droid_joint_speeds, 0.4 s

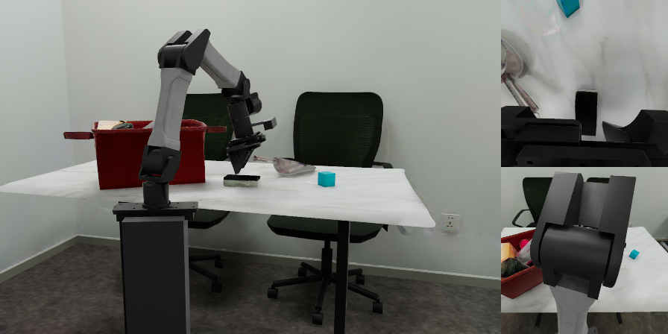R joints -37 107 78 -53 12 67, 288 -216 57, -2 -26 -97, -96 26 -5, 74. Camera -1078 -147 303, 98 -8 -18, -8 -100 0

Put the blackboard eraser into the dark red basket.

[-0.02, 0.06, -0.10, 0.16, 0.00, -0.02, 0.00]
